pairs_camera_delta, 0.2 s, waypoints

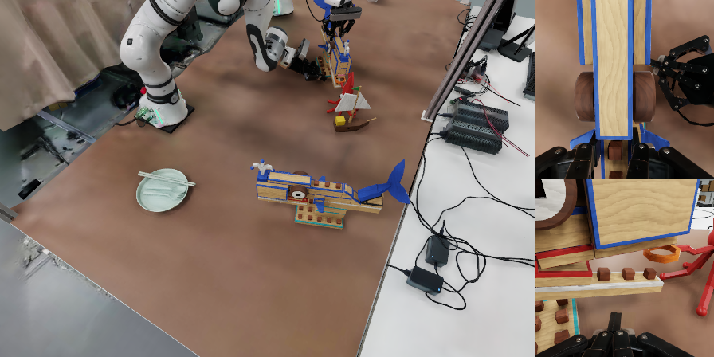R 262 -470 1373, 89 41 18, -26 80 -54, 0. L 302 -618 1311, 2 58 82, -100 9 -3, 32. Camera 901, -1 -57 -82

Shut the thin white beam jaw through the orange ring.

R: position x=+23 y=+7 z=+16 rotation rx=+0.2 ry=-1.1 rz=+0.6 grip=+1 | L: position x=-1 y=+0 z=+1 rotation rx=+0.1 ry=+0.1 rz=+0.0 grip=-32
